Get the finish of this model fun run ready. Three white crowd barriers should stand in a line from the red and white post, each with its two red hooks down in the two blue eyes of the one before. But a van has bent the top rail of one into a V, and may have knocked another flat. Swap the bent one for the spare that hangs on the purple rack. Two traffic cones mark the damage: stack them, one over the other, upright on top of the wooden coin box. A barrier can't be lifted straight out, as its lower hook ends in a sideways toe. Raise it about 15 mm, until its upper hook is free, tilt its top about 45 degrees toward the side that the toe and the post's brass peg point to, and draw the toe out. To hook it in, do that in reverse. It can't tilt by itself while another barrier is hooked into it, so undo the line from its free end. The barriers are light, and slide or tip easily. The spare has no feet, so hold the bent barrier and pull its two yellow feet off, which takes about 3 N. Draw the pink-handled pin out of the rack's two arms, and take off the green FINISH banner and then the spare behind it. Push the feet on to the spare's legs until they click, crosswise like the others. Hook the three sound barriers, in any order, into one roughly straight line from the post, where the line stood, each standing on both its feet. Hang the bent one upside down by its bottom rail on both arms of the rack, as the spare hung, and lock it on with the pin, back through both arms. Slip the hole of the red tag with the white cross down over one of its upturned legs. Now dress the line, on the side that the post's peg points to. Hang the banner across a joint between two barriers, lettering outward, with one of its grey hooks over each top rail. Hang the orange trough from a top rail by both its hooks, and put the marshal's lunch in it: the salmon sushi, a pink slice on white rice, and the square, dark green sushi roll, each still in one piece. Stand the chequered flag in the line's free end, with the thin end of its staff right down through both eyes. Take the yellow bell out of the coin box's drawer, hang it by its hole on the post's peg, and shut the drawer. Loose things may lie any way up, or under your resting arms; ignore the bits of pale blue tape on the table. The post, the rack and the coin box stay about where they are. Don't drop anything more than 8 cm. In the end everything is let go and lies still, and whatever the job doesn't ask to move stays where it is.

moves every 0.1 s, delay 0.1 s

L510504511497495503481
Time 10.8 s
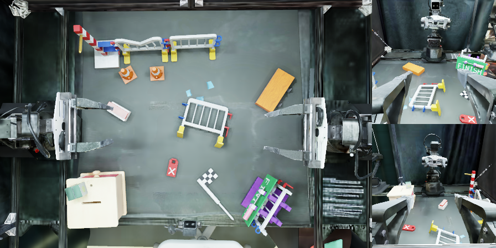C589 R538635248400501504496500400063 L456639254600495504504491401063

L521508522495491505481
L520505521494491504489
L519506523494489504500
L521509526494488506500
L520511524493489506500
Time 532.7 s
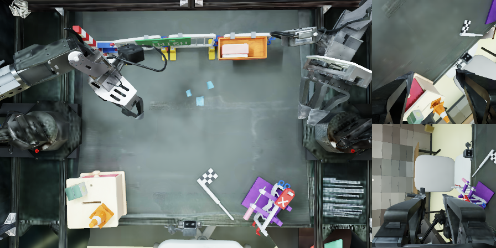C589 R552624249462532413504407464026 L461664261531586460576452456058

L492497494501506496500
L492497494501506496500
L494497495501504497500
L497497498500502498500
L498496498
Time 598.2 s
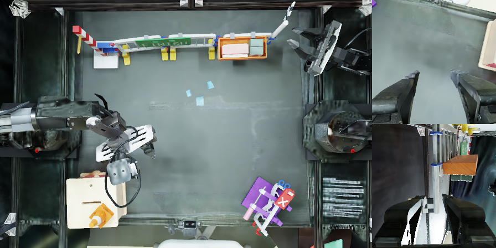C589 R567677313407496537538498593025 L471670226531578446408510462043

L458520490508513508500
L460519492508512508500
L460520492507511507500
L459522494506510507500
L458522495506510507500
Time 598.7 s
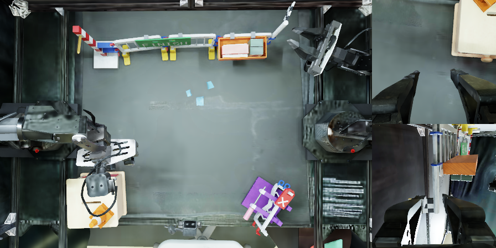C589 R567677313407496537538498593025 L454675221515586450402506481043

L469518497505507506500
L470519495504505505500
L466522495503504505500
L464523495503504505500
L471520497503503504500
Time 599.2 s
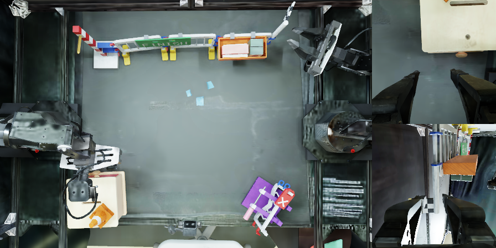C589 R567677313407496537538498593025 L440682219506589455400502491043

L476518497502502504500
L479518497501501504500
L481516498501500503500
L484514498
L486513498501500503500
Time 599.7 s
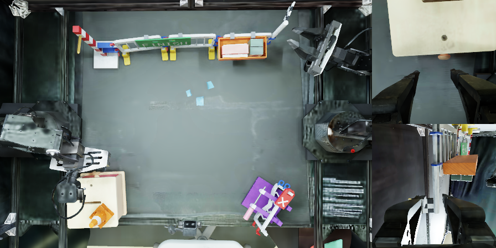C589 R567677313407496537538498593025 L431686217504590456400501493043

L488513499501500503500
L489512499501501503500
L489512500501500503500
L490511499501500504500
L492510500501500504500
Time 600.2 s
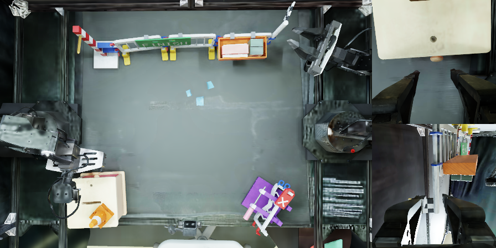C589 R567677313407496537538498593025 L428688217504590456400502493043

L494508500501500503500
L496507501
L497506501501500503500
L497506501501500503500
L497507501501500503500
L497507500501500503500
L498506500
L497507500500500503500
L497507501500500503500
L498506501501499503500
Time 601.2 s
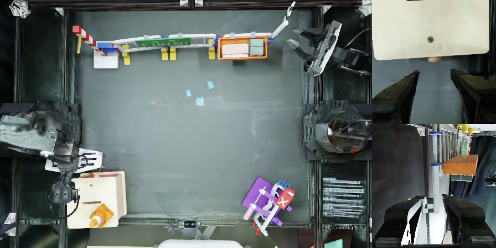C589 R567677313407496537538498593025 L427689216504590456400502493043

L497507501501499503500
L497507501501500503500
L495518497501500504500
L494529494501500505500
L494532491501500505500
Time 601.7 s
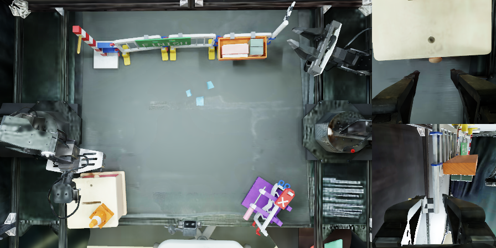C589 R567677313407496537538498593025 L427691216504590456400501493043

L495530491501500504500
L495525493501500503500
L494522495501501503500
L494516497501501503500
L494512499501501503500
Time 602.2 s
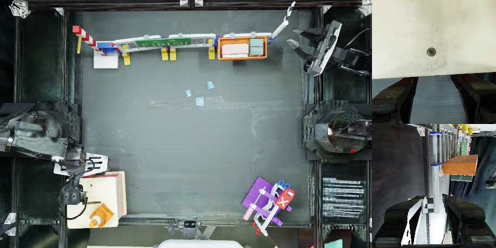C589 R567677313407496537538498593025 L427699212504590456400500492043

L496507501501500503460
L498505501501500502460
L497505512501500502472
L496505522501499502476
L495506529501499502476
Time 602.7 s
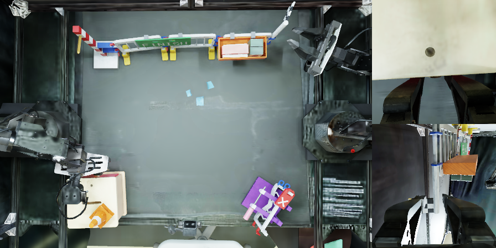C589 R567677313407496537538498593025 L427700214503590456400500493024

L494506530501499503476
L495506530
L495505530
L497505529
L498504526500499502490
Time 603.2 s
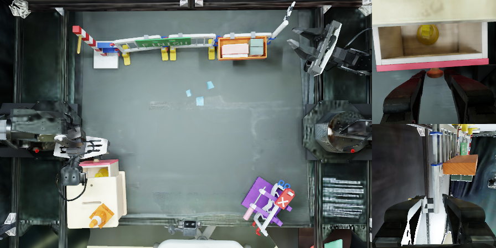C589 R567677313407496537538498593025 L426700226503590456400500493024

L500503520
L500503516
L501503514
L501503513
L500503511
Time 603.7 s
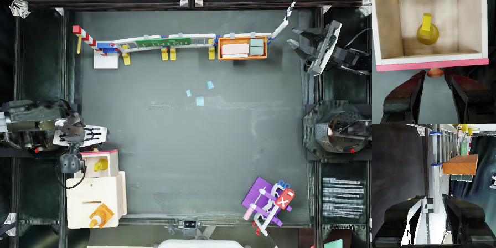C589 R567677313407496537538498593025 L426700233503590456400500493024

L501503510
L500503509
L500503507499499502514
L500503504500500502513
L501503503500499502510
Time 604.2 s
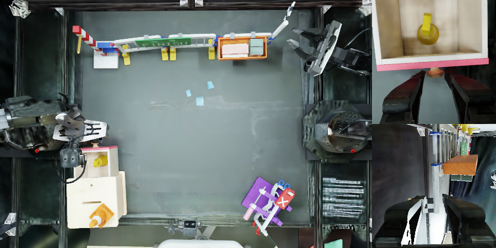C589 R567677313407496537538498593025 L426699236504590456400501492030

L500503501
L499503501
L499503500
L497504500
L495505499499501503500
L495505499
L496505499
L495505499499500503500
L496505499
L496504499499500503500
L495505499499500503500
L496505499
L495505499499500503500
L497488505499500502506
L498471512499500502506
L501453507502500503500
L502444497504501504500
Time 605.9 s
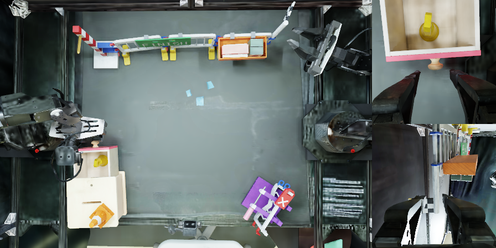C589 R567677313407496537538498593025 L427692239505590457400501492041

L501446478508503504500
L502451466511503504500
L500477470509503503500
L499499481505503502500
L500510492503500501500
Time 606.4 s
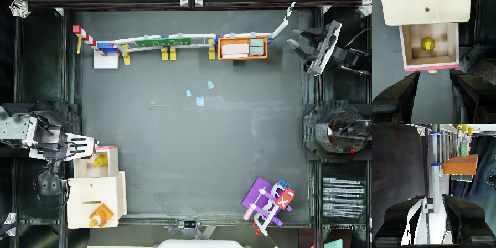C589 R567677313407496537538498593025 L427674229500594467400498494041

L500512494
L497514495502500503500
L496514495502500503500
L496513496502500503500
L497511497502500503500
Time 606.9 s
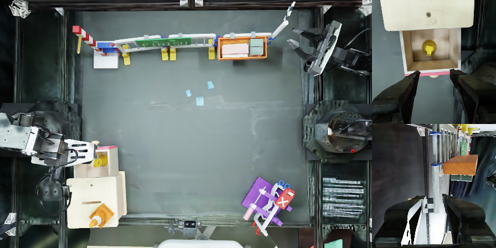C589 R567677313407496537538498593025 L427676226502595469400500493041

L498509499502500503500
L499506500
L501503501500499501500
L501503501
L501504500
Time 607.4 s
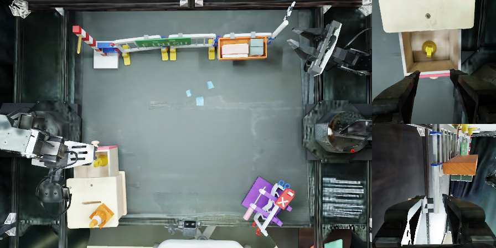C589 R567677313407496537538498593025 L427676226503595470400501493041

L501504500
L500505500
L500505500
L501505500
L500505501
L500505501501500503500
L501507500502507502491
L503508499504514500491
L503509498505519499494
L503509498505521498500
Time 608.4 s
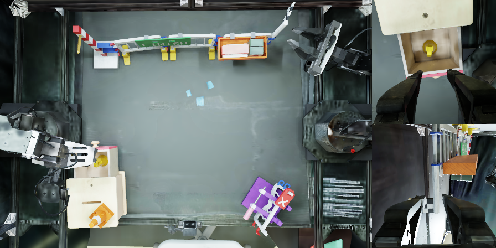C589 R567677313407496537538498593025 L427677226502596472400503503033

L501511498505522499500
L499513500505522500500
L499513499505522500500
L500513499505521500500
L500512498505522500500
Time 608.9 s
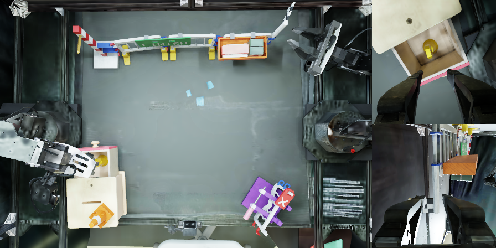C589 R567677313407496537538498593025 L426679224499597478407507536032

L499512498506522500500
L499512499506522500500
L499512499505523500500
L500511499505522500500
L500511498505522500500
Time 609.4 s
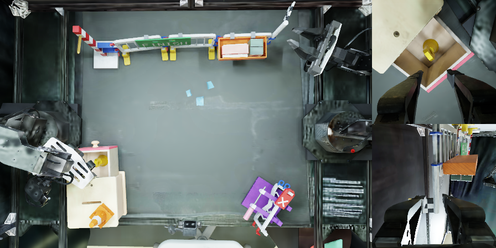C589 R567677313407496537538498593025 L426681222497599484425509566032

L499511498505522500500
L499512497505523501500
L498512498505522501500
L498512498505522501500
L498511498505523501500
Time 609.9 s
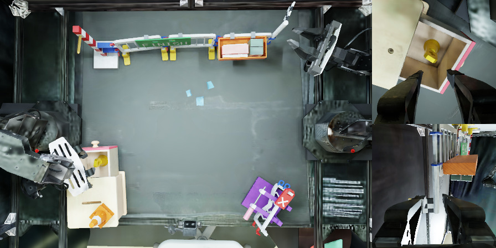C589 R567677313407496537538498593025 L425683220497599490453507588032

L497512498506523501500
L498512498506522501500
L497512499506522502500
L497512499506522502500
L497512499505521502500
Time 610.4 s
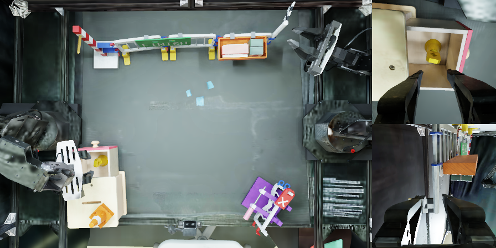C589 R567677313407496537538498593025 L424685219498600496485504599032

L497511500504513502500
L497510502504506503500
L498506503503502502500
L499504502502501501500
L499504502
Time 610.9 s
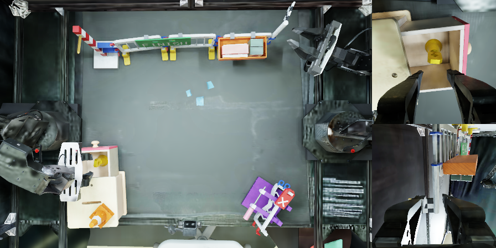C589 R567677313407496537538498593025 L424685218498600498499502600032

L499504502
L499505502
L499505502
L499505502
L499505502
L499505501
L499505501
L498508503502500503500
L498511504502500503500
L497514505503501503500
L496515505503500504500
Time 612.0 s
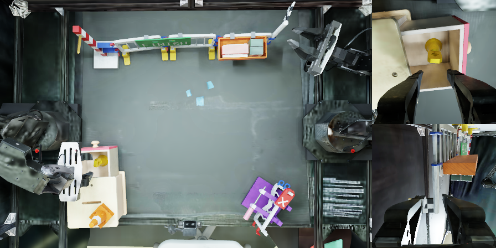C589 R567677313407496537538498593025 L424685218499600498499502600032

L496514506503500504500
L496514506503500504500
L497515505503500503500
L497515505503500503500
L497515505503500503500
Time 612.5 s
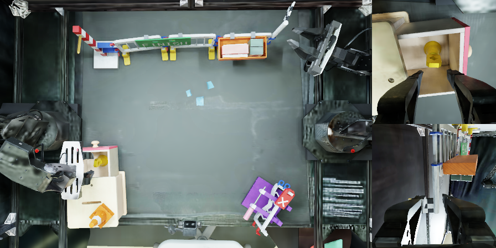C589 R567677313407496537538498593025 L424688218498600498499502600032

L497516505503500504500
L496514504503500504500
L497515504503500503500
L497515504503501503500
L496515505503501503500
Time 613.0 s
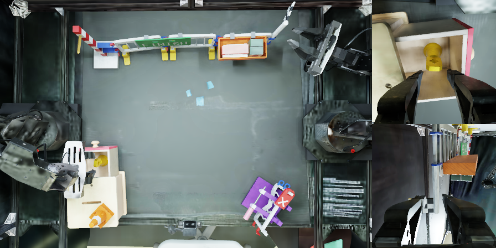C589 R567677313407496537538498593025 L424691218498600499499501600032

L496515504503501503500
L496515504502500503500
L496514504502500503500
L496515505503500503500
L496516505503500503500
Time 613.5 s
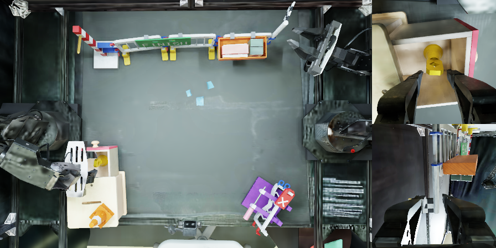C589 R567677313407496537538498593025 L424694218498600498499502600032

L496515505503500503500
L495515505503500503500
L495516504502500503500
L495514504502501504500
L500500500500500500500
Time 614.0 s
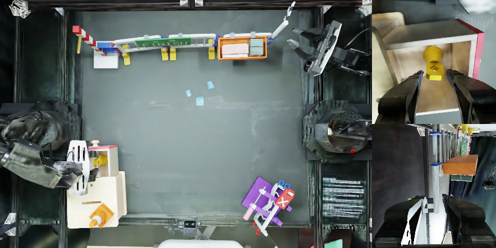C589 R567677313407496537538498593025 L424697219499600499499501600031

L500500500
hold
L499504500
L499504501
L499504501
L499504501
L499504501
L499504501
L499504501
L497509502
L495513504502500503500
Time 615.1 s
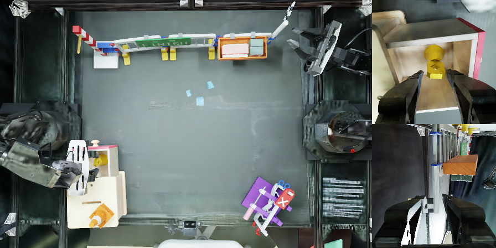C589 R567677313407496537538498593025 L425696219500600498499502600031

L494513504502500504468
L494511504503500504468
L494509504503500504475
L494509504503501503475
L495509504503501503475
L498496502502500502490
L501483500501500501490
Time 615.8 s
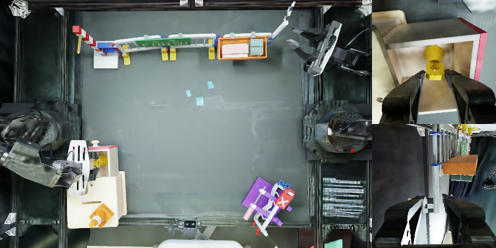C589 R567677313407496537538498593025 L424697219500600498499502600026

L502471499
L501465500
L500461501
L500457500
L505459505502496503490
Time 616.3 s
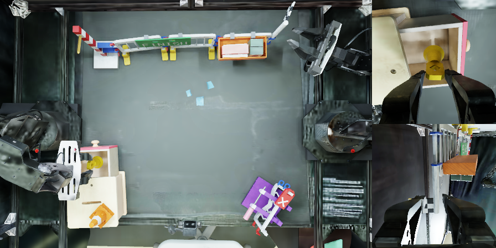C589 R567677313407496537538498593025 L425682219501600497499503600026

L510461511502491504490
L516471519501484504490
L519480525501479504490
L520485528501477505490
L519486529501478505490
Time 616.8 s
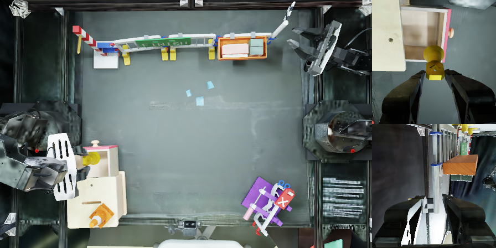C589 R567677313407496537538498593025 L430667225499600497480503598026

L517487531500478505490
L516487532500477505490
L513487534500477505490
L511488534499477505490
L509489535499478504490
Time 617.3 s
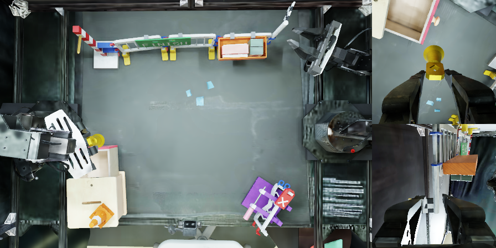C589 R567677313407496537538498593025 L438658240495600494445502584026

L507491536499478504490
L505493537499477504490
L504496538498477504490
L502499538498478504490
L501501539498477503490
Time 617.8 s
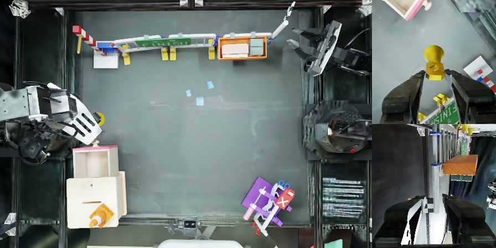C589 R567677313407496537538498593025 L440654255495599491423502563026

L498503538497477503490
L496505539497477503490
L493505539497478503490
L491505540497478503490
L489505536497479502490
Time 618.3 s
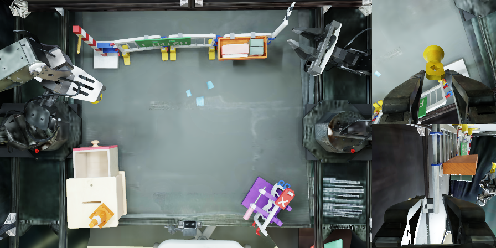C589 R567677313407496537538498593025 L438655272496599486406501534026

L489505531497482502490
L491505525498485502490
L495504516498490502490
L495504514498492502490
L495504513498493501490
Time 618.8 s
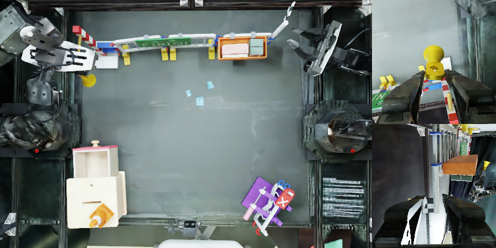C589 R567677313407496537538498593025 L434656283499598483401501512026

L494504513498493501490
L495503512499493501490
L497503510499494501490
L497503510499495501490
L498503510499495501490
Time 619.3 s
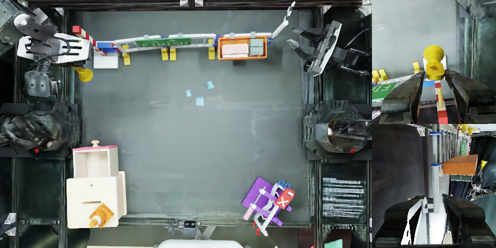C589 R567677313407496537538498593025 L432656287500598482400501503026

L499504508499496501490
L500503505
L501504503
L500504501498499501490
L500505501
L500505501
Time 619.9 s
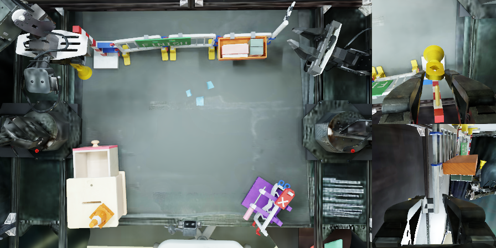C589 R567677313407496537538498593025 L431656289501598481400501500026

L500504502
L499505502
L500505502
L499505502
L500505502
L500504502
L500505507
L500505511
L500505511
L500504512
L500504512499499500490
L501504510
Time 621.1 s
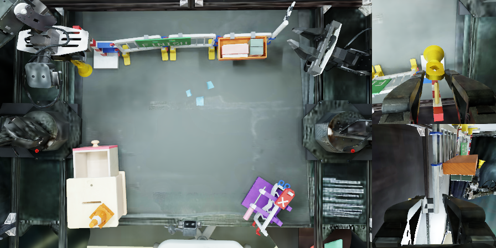C589 R567677313407496537538498593025 L431657291501598480400501499026

L501504510
L501504510
L500504510
L501504508
L501503506
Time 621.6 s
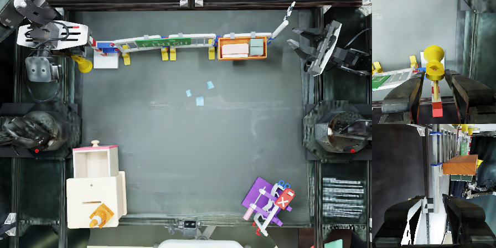C589 R567677313407496537538498593025 L431657294502598480400501498026

L500504503
L499504501
L500504502
L499504501
L499504501
L499504501
L499504501
L499504501
L499504501
L500504501
L498507501498500501490
L497509501497499502490
L497509501497499502490
L497509500497499502490
L499506500498500501490
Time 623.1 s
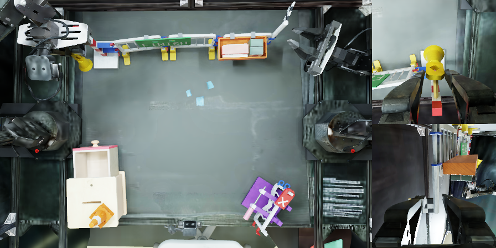C589 R567677313407496537538498593025 L431657295502598480400502497026

L500504501
L500503501
L499504501
L500504501
L500504501
L499504502
L499504502
L499504502
L500503501
L500504507
L501504513500500500490
L500504516
L500503517
L500504516
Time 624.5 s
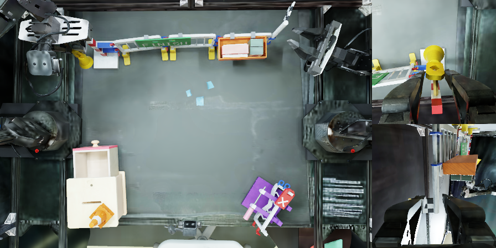C589 R567677313407496537538498593025 L431659298502598479400502498026

L501503514
L501503511
L500503511
L500504510
L500504510
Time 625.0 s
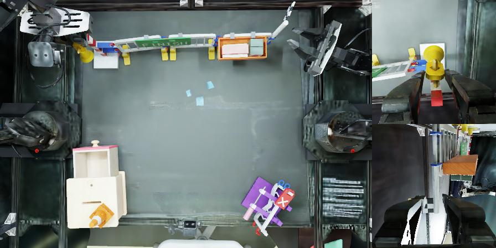C589 R567677313407496537538498593025 L431659302502598479400502498026

L501504508
L501503505
L501503502
L500503500
L500503500
L501503500
L501503500
L501503500
L501503500
L501503500
L500503500
L500503499
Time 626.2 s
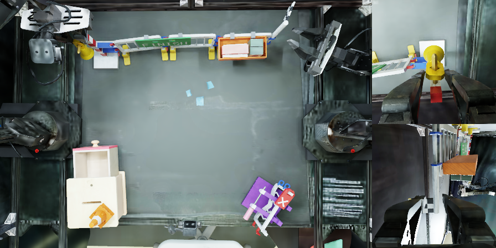C589 R567677313407496537538498593025 L431660304502598480400502497026

L500503499
L500503499
L500502499499500500515
L500502499498500501515
L500502499499500500512
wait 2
L499499498
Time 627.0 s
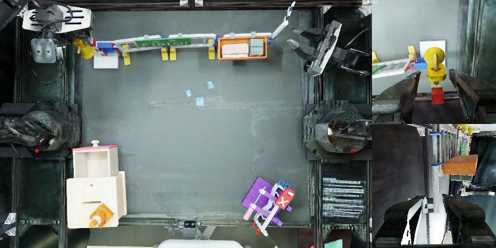C589 R567677313407496537538498593025 L431661304502598479400502497039

L499499498
L499484502
L499468506
L509460491502500499461
L517461473503500499461
L519481463502501500475
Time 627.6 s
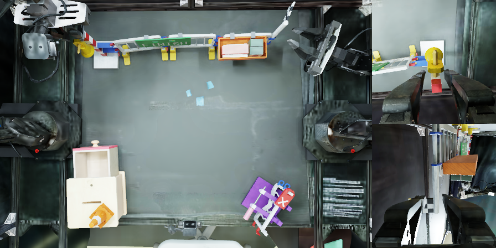C589 R567677313407496537538498593025 L432653302502598479400501496015

L515500462501502500495
L511514465
L507514474
L505517475500500501500
L504522473
